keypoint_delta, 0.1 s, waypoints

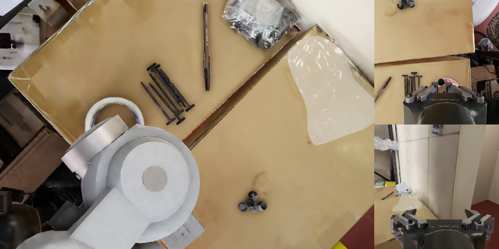R 491 540 -181, -24 28 93, 97 -1 25, 102. L -25 631 -64, 0 100 0, -79 -1 -62, 14. Camera 720, 7 100 -4, 100 -7 0

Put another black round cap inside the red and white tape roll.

L468524521511501509487501494
